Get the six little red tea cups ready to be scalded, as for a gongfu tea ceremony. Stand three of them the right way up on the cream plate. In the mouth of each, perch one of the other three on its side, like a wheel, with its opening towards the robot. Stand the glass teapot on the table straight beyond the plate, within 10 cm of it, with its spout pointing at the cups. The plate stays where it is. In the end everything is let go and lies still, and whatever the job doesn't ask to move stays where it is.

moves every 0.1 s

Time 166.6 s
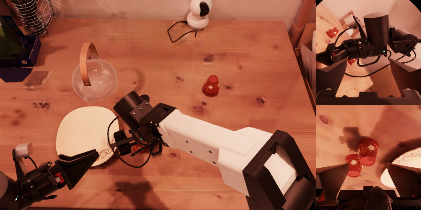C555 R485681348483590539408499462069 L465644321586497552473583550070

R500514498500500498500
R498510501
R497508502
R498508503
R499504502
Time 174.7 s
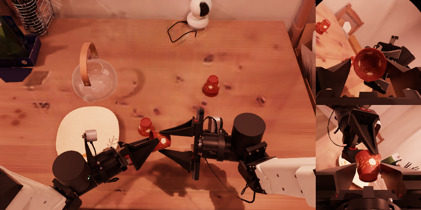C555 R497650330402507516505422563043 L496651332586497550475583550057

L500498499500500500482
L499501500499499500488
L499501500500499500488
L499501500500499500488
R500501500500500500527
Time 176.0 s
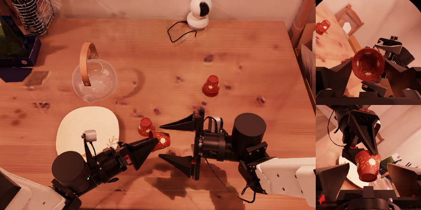C555 R498650330401506516505423563069 L496651332586496550474583549052

R511501499501500499500 L494500500499500501490
R515501499503499498500 L489500501499500502490
R509504503507496493500 L485504505498500507490
R502508506510494489500 L484509508496500512490
R497511507512492487500 L483513510495499515490
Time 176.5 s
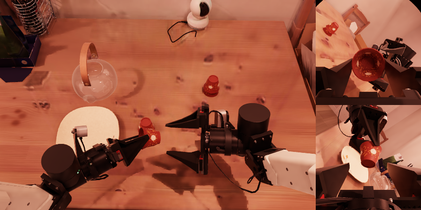C555 R501651332402512513497418558069 L490650334585503552468582547052

R496514507513491486500 L482515511495499516490
R495515508514491485500 L481515511495499516490
R495516507514492485500 L481515511495500516490
R495516508514492485500 L482514511495500516490
R495516509514492484500 L482513511495500516490
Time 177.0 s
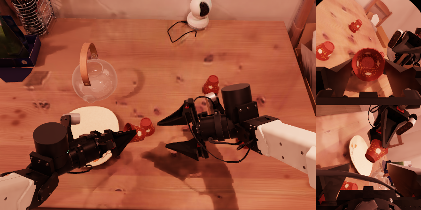C555 R498656338406534505470411535069 L480656340579529553446574540052

R496516509514491484500 L481513511495500515490
R496516508514491484500 L481513510495499515490
R496516508514492484500 L481512510495499515490
R496516509514492484500 L480511511496499516490
R496515510514491484500 L479511512496499516490
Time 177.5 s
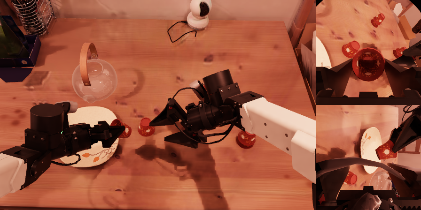C555 R496662343416555502446417511069 L471661346569550552429562534052

R497515510514491484500 L479512511496499516490
R497515509514491485500 L478512511495499516490
R497515510514492485500 L478511512495499516490
R497515511513492484500 L478511511495499516490
R497514511513492484500 L478511511496498516490
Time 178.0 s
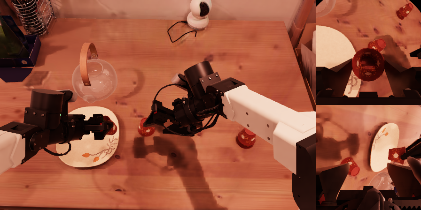C555 R494667348429570505430430488069 L463666351555568549416547528052

R497514510514491484500 L478510511496498515490
R497514511514491484500 L478509512495498515490
R497514511514491484500 L478509511495499515490
R498514511513492484500 L478510510495499516490
R498514511513492484500 L478510510495498516490
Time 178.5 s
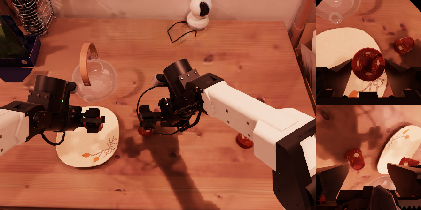C555 R491673354448584514418456463069 L452671358533583546406525523052

R497513512514492484500 L478510511495498515490
R497513512513492485500 L478509510495498514490
R498511511512493486500 L479508509495499513490
R500509508509495489500 L485505506496499510490
R500508507508495490500 L488506504497499508490
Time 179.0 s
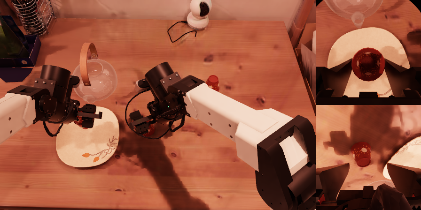C555 R490677359463589525417480448069 L444675363515590541402507520052

R499507507507495491500 L491507502498500506490
R499507506506496492500 L493507502498500505490
R499506505506497493500 L494506503498500504490
R500505504504498495500 L495503502
R499504504504498495500 L497504500
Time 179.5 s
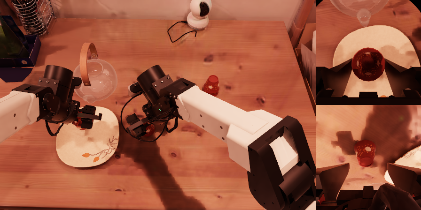C555 R489679361470590530419492442069 L442678364510591539402502520052

R499504505504498495500 L498505500
R499505504504498495500 L498507500
R499504503503498497500 L498505500
R500502502 L498502500
R500502501 L498501500
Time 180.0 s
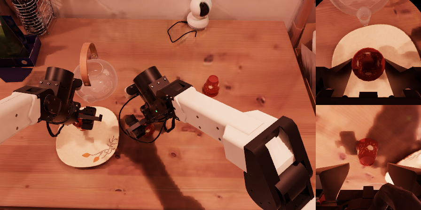C555 R489680362472590533421498439069 L442679364510591539402502520052

R501502500 L498501500
L498501499
hold
hold
hold
R500508500 L500504500501499500490
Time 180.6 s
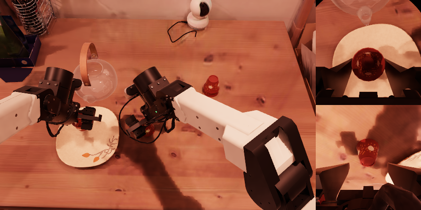C555 R489681362473590534421499439069 L442680364509592539402502520052

R500514501 L501506501
R499513501 L501505501
R499509502 L502504502501500499490
R498507503 L502503501
R499508503 L502503501
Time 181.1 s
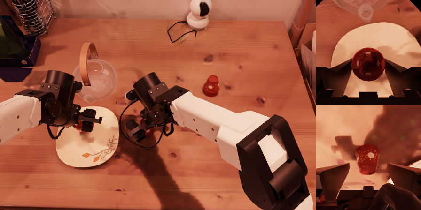C555 R489686362473590533421499439069 L441682364509591540402501520052

R499508502 L501503501
R499507502 L501503500
R499507502 L501502500
R499506502 L501502500
R500503501 L501502499
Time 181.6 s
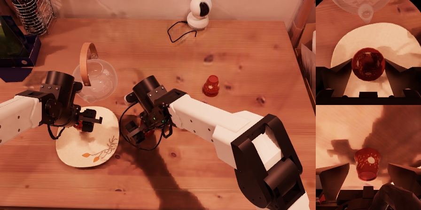C555 R488689363473590533421499439069 L441682364509591541402501520052

L501502499
L501502499
L501502499
L501502499
L501502499
L501502499
L501502499
L501502499
L501502499
L501501499
L501501498
L501501498
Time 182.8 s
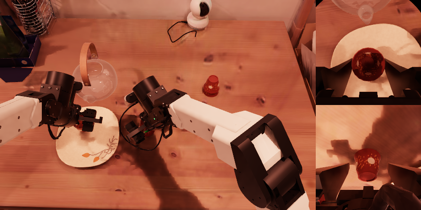C555 R488689363473590533421499439069 L442682365509591541402501519052

R500500500500500500461 L501501499500500499514
R500500500500500500461 L501501499500500499511
R500500500500500500475 L500496500500500500507
R500500500500500500486 L499488504
R500495500499501500487 L501480502503500499500
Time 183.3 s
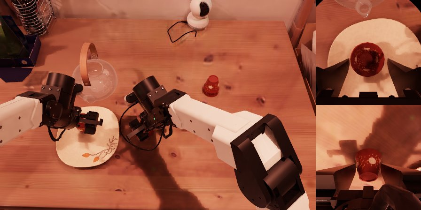C555 R488689363473590533421499439044 L442683363510592538402503520062

R500491499499501501487 L502475500504500497500
R501487495495503506490 L508476496506501493500
R502484491492504510490 L513481493506502490500
R503483489489506514490 L516485491507503487500
R503486487487506515490 L517484491508503486500
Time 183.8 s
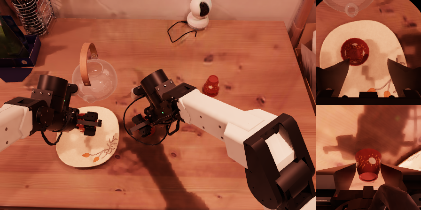C555 R489684360464589527418484445044 L447676358524587543404515523062

R502487486486506516490 L517483491509503486500
R501486485486506516490 L517483492509503486500
R500484486487507517490 L517483492509503486500
R500484487487507517490 L518482492509503486500
R500483488487506517490 L518482492509503486500
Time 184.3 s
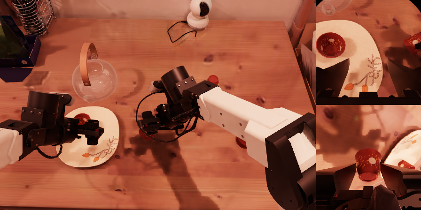C555 R491679354447583515420456459044 L454672351542577548410532529062

R500483488487506517490 L518482492509503486500
R500482487488506518490 L518482491509503486500
R499482487488506518490 L518481491509503486500
R499482488488506518490 L518481491509503486500
R500482489487506517490 L517480491509502485500
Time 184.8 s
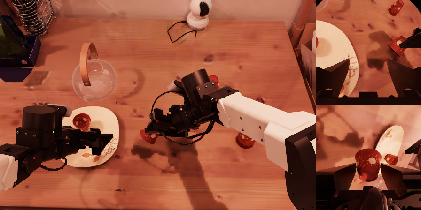C555 R492672348426567506433428481044 L463666344561560552421549537062

R500481489487506517490 L517480491509502485500
R501481488488506517490 L517479491510503486500
R501480488488506518490 L518479491510503486500
R501480489488506518490 L517479490510503485500
R501480490488506518490 L517478490510502485500
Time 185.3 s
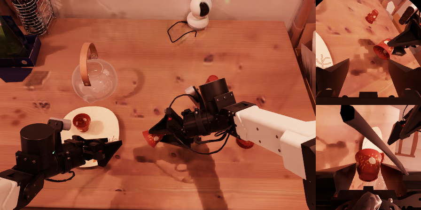C555 R494667343413550504450413503044 L470663337573542553434561544062

R500480489488506518490 L517477490510502485500
R501479489488506518490 L517477490510502485500
R501478490488506518490 L516478489510503485500
R502478490488506517490 L516478489510503485500
R502479490489505517490 L515477488510502485500
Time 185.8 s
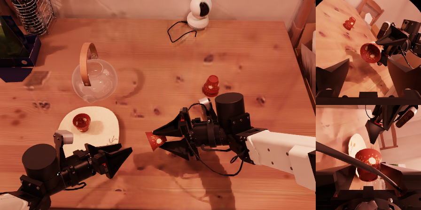C555 R495660337403525507478407529044 L479657330584518551452570553062

R503479490489505517490 L515476489510502485500
R503479491490505516490 L513478491510501486500
R502482494493503512490 L508481495508499490500
R501484495495503510490 L507483500506499492500
R501489494494503509490 L507486503505499494500
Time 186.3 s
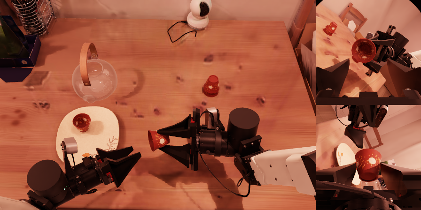C555 R496654333401507513499410543044 L485653326587502549465573559062

R501491495495503509490 L507488503505499495500
R501491495496502508490 L506488504505498496500
R501492497498501505490 L503489504504498497500
R500493497498501504490 L503490505504498498500
R500495497497502504490 L504491506504498498500
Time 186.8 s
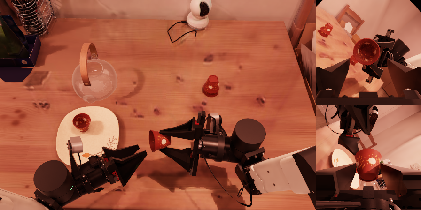C555 R497651331401499516509413548044 L489652326587499549467573560062

R500495496497502505490 L505491507503498498500
R501495498499501503490 L502491505503498499500
R500496499 L500492504503498499500
R500498499 L499494503503498499500
R500498499 L499493503503498499500
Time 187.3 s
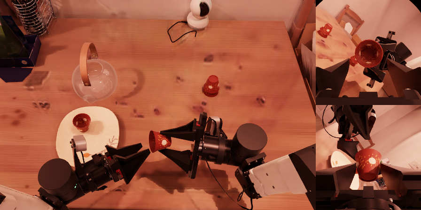C555 R497650331402496517512414550044 L490652327587499549467573560062

R500497500 L498492502504499499500
R500497500 L498492503504499499500
R500498500 L498494502503499499500
L499496501
L499498501
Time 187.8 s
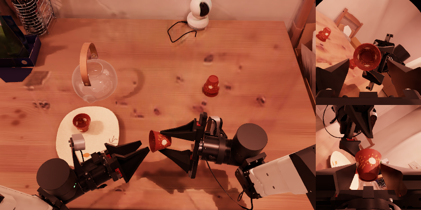C555 R497650331402496517512414550044 L490650327587496550468571562062

hold
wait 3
L505500503500500500509
L509500506500500500509
L511501506500500500505
L507502503
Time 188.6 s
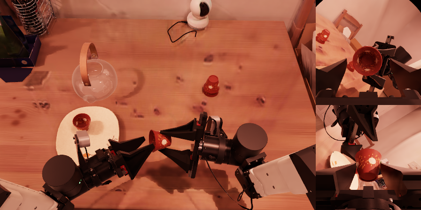C555 R497650331402496517512414550044 L492649330587495550468571563071

L505502502
L506502503
L507502504
L507502504
L507502503499500499500
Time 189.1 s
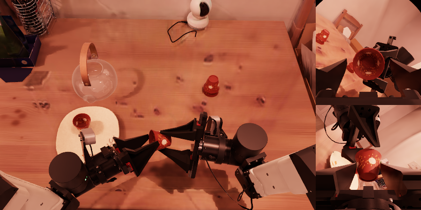C555 R497650331402496517512414550044 L495650331586495550468571563071

L505502501
L503500500
hold
hold
hold
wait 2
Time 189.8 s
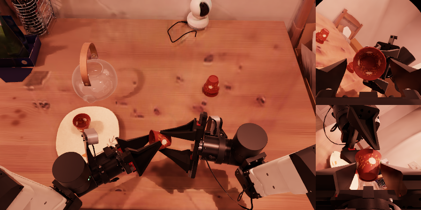C555 R497650331402496517512414550044 L496650332586495550468571562071

hold
hold
L500499500500500500468
L500498501500500500468
L500498501500500501481
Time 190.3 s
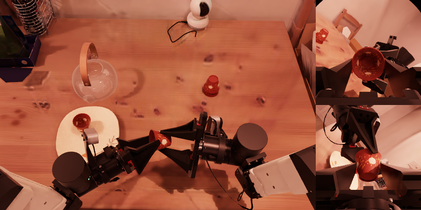C555 R497650331402496518513414550044 L496650331587495550468571562052

L500500501500500501488
L500501501500500500488
L499501501500500500488
hold
hold
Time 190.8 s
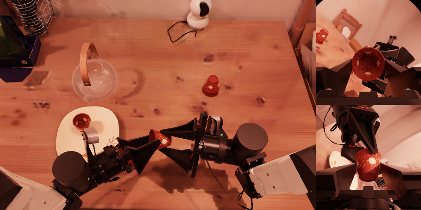C555 R497650331402496518513414550044 L496650332587495550468571563052

hold
R500501499499500500527
R500501499499500500527
R502500499499500500518 L499500499
R504500499 L499499499
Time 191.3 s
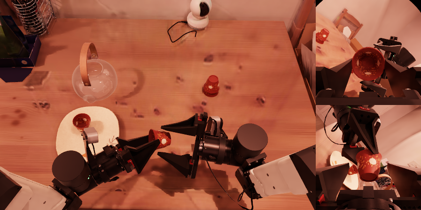C555 R497650331402496518513414550069 L496650332587496550468571562052

R512501500500500499500 L495499499499500501490
R519501502502499497500 L491500499499499502490
R519505510504498492500 L488505502496498507490
R516509517506497487500 L487509505494497511490
R515512521507496483500 L486514507493496514490
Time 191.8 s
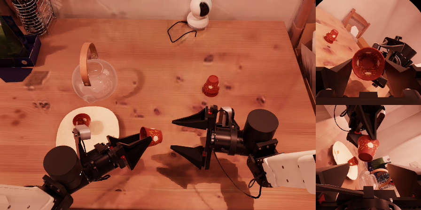C555 R505651336401506516502410543069 L491650334584505554459571557052

R514514522507496481500 L486516509492496515490
R514515521507496480500 L485516510492495515490
R515516520507496480500 L484515510492495516490
R516517521507496480500 L484515510492495516490
R516518521507496480500 L484515510493495516490
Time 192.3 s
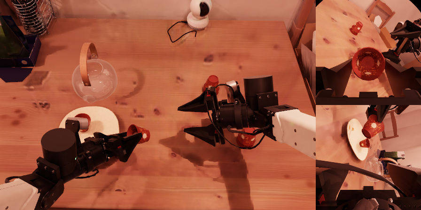C555 R511655349407533513472409530069 L483656338575531558439566544052

R516517521508496480500 L484515509493495515490
R516516521508497480500 L484513510493495515490
R516515522508497480500 L484512510493495515490
R517514523508497480500 L484512509493495516490
R517514523507497480500 L483513509492495516490
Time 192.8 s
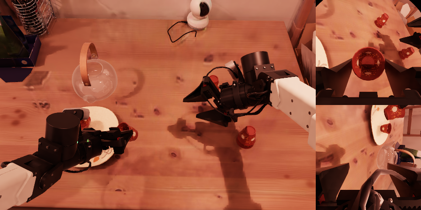C555 R518661361420558516444419514069 L476661343560554559421554531052

R517514523507497480500 L483513509492495515490
R517514523507497480500 L483513509492495515490
R517514523507497480500 L483512509493495515490
R517513523507497481500 L482511509493495515490
R517513523507497481500 L482511509493495515490
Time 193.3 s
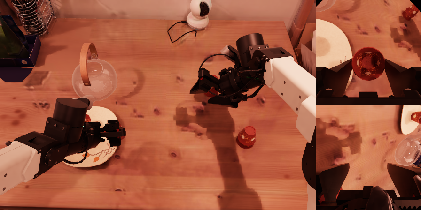C555 R525665372438576521423436501069 L469666347542571556410539519052

R517513523507497480500 L483511509492495515490
R517513523507497480500 L482511509492494516490
R516513523507497480500 L482512509492494516490
R517513523508497480500 L482511509493495515490
R517512523508497481500 L482511507492495515490
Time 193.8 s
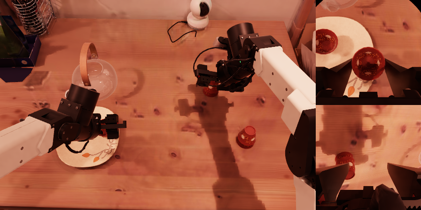C555 R533670386464588531407467487069 L461672353517586548401516505052

R516510521507498482500 L483509507493496514490
R512509514504499487500 L487506504495497510490
R509508511503499490500 L491506502497498507490
R508507511502499491500 L494507502497498505490
R508507510502500491500 L495507503498498505490
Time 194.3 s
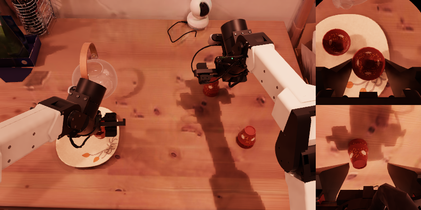C555 R538673393480590538403486482069 L456676355503590543400503500052

R507507507502500492500 L495505502498499504490
R506506506502500494500 L496504502499499503490
R504504505501500496500 L497502501
R503504505501500496500 L498503501
R504505505501501496500 L498504501
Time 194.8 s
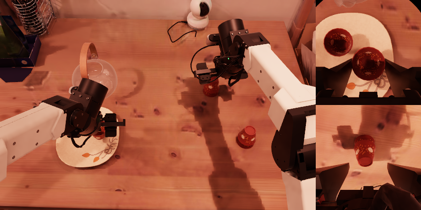C555 R540674396486590541402494480069 L455677355501591542400501499052

R504506506501501495500 L498506501
R504504506501501496500 L498506500
R503503502 L499503500
R502503500
R501503499
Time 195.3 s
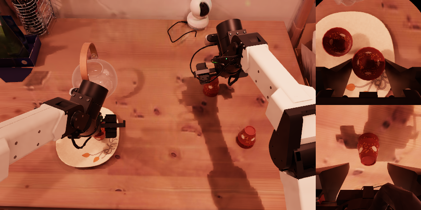C555 R541675398490590542402499479069 L455679356501591542400501499052

R501503499
R501503499
R501503499
R500503499
R500502499
hold
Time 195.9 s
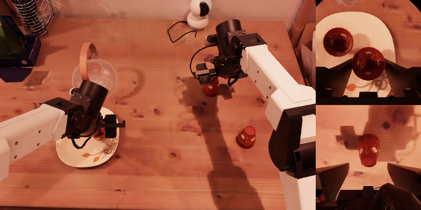C555 R541675398491590542402499479069 L455679356500591542400500499052

hold
hold
R500507501 L501505500
R499513502 L501508500
R499512503 L501507500
R499509504 L500504501501500499490
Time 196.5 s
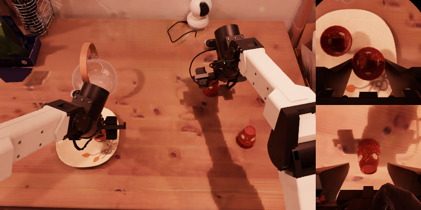C555 R541679397491591540402499480069 L455681356500591542400500499052

R498506505 L500503501
R499506505 L500503500
R499506504 L500503500
R499506504 L500503500
R499506504 L500503500
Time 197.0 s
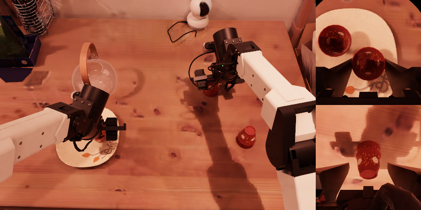C555 R541683399491591541402499480069 L455682356500591543400500499052

R499505503 L500502500
R500502503
R499499502
R500498502
R500498502
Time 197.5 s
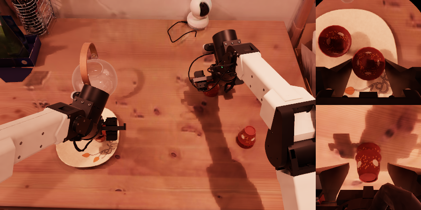C555 R541685399491591541402499480069 L455682356500590543400500499052

R499498502
R500498502 L501502499
hold
hold
hold
R500500500500499500460 L500501499500500500514
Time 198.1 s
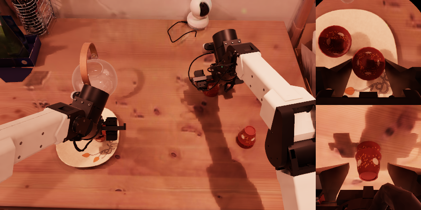C555 R541684399491591541402499480062 L455683356500590543400501499053

R500500500500499500461 L500501499500500500511
R500500500500500500475 L500497499500500500507
R500500500500500500487 L500491501
R500495500500500500487 L502484499501500498500
R500490500500500500487 L503477498502500496500
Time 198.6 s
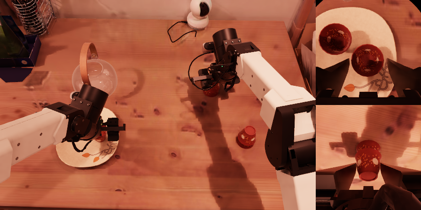C555 R541683400491590542402499479043 L455681355502591542400502500062

R498483496498501502490 L507478494504501491500
R496480491496502505490 L510482491505502488500
R490483481492504510490 L513486490505502485500
R485486473489505515490 L514486491506502484500
R483486470488506517490 L514485491507503483500
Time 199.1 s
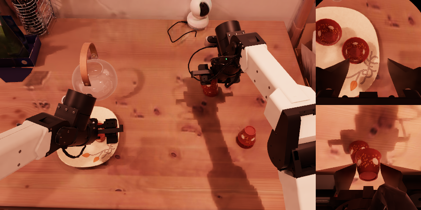C555 R537676395483592536402488484043 L459675350519586547402520503062

R482487469488507518490 L514485491507503483500
R482488468488508519490 L515484491507503483500
R482487469488508519490 L515484491507502483500
R481486471488507519490 L514484492507502483500
R481486472488507519490 L514484492507503483500
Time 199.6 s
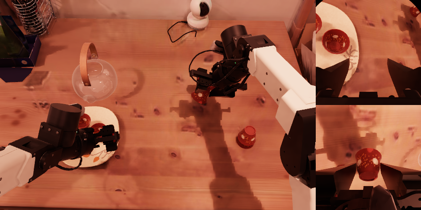C555 R529672380460589521409459500043 L465670344542574552411544510062

R481485471488507519490 L514483491507503483500
R481484472489508519490 L515482491507503483500
R481484472489508519490 L515481491508503483500
R480484472489507519490 L514481491508503482500
R480484472488507519490 L515481490508503482500
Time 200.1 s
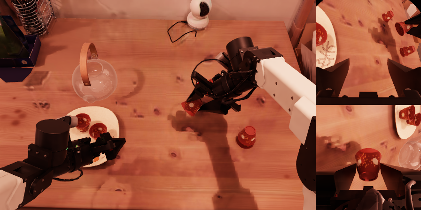C555 R520666365436576511427435523043 L472664337563554555428566519062

R480484472488507519490 L515480490508503482500
R480483472489507519490 L515479490508503482500
R480483472489507520490 L515479490508503482500
R480482473489507520490 L514479490508503482500
R480482473489506520490 L514479489508503482500
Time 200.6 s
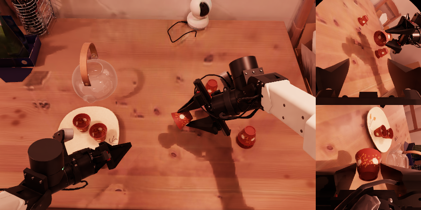C555 R511661351418556508452424544043 L478659332577530556448581527062

R480481473489506519490 L514479489508503482500
R480481473489506519490 L514478488508503482500
R481481474489507519490 L513478489508503483500
R483482477490506518490 L511479490508503484500
R488484485493504514490 L508483493507502488500
